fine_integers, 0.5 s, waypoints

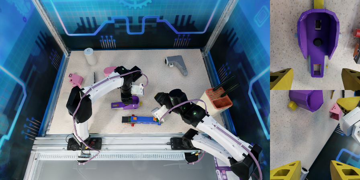R 208 -126 190, 60 52 -60, 28 57 77, 35. L 255 50 125, 2 -1 -100, -100 -9 -2, 61. Camera -164 -8 951, 49 1 -87, 0 -100 -2
20805,-12599,19018,7294,23451,10392,3509,25529,4991,12513,-23127,21189,-300,6116

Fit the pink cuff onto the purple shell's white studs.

20805,-12599,19018,7294,23451,10392,3640,29391,12855,12968,-27919,13129,-1188,6070
